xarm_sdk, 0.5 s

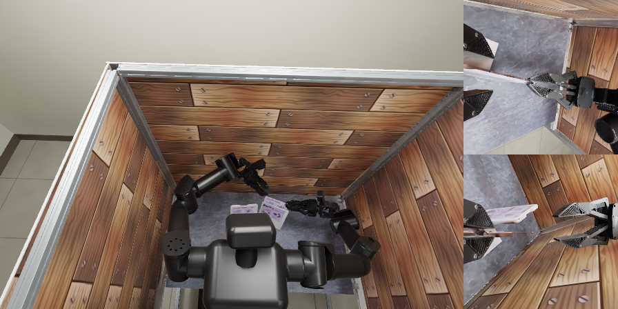R 375 -270 267, 22 90 -37, 90 -33 -27, 9. L 431 -138 325, -31 -67 -67, -95 16 28, 43. Camera -107 47 1630, 51 1 -86, 3 -100 1
right.set_servo_cartesian([375.0, -270.5, 267.4, -143.5, -62.7, 36.3])
right.set_gripper_position(74)
left.set_servo_cartesian([430.8, -137.5, 325.5, 157.7, -43.5, -84.0])
left.set_gripper_position(353)

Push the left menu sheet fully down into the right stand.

right.set_servo_cartesian([370.2, -265.5, 249.5, -143.1, -62.6, 36.1])
right.set_gripper_position(0)
left.set_servo_cartesian([431.0, -137.2, 326.1, 157.8, -43.4, -84.2])
left.set_gripper_position(360)
